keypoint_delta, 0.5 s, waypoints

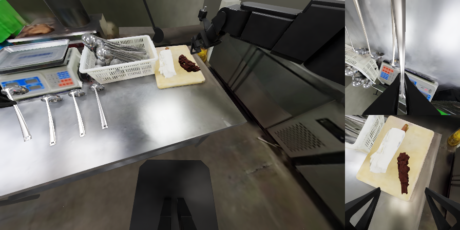R 143 260 549, -31 82 47, 82 -1 57, 99. L -650 318 236, 17 87 47, -84 38 -38, 9. Base. Camera 437, 1 86 50, 100 -1 0

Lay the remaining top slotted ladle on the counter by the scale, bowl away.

R500500500496500497504500503 L452534509524508469511516459 B500500500
